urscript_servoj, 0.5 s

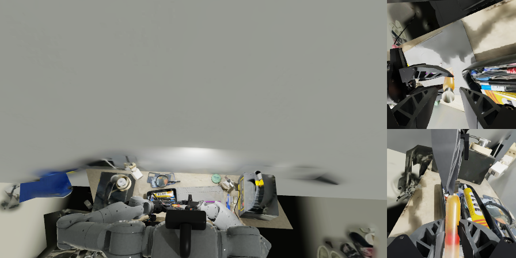R joints -91 -65 40 -76 -14 -25 24, 223 77 84, 14 90 -41, 96 -2 28, 17. L joints 75 -21 -14 -108 99 -14 2, 211 116 123, 19 -63 -75, 36 76 -54, 29. Camera -27 -20 1485, 50 1 -87, 4 -100 1
servoj([-1.5933, -1.1303, 0.6973, -1.3227, -0.2361, -0.4281, 0.4233]) # right
rq_move(199) # right
servoj([1.3142, -0.3688, -0.2446, -1.8791, 1.7301, -0.2489, 0.0395]) # left
rq_move(160) # left

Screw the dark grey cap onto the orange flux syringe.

servoj([-1.5935, -1.1276, 0.6989, -1.3257, -0.2372, -0.4220, 0.4234]) # right
rq_move(255) # right
servoj([1.3191, -0.2033, -0.2574, -1.9916, 1.7017, -0.2367, 0.0861]) # left
rq_move(161) # left
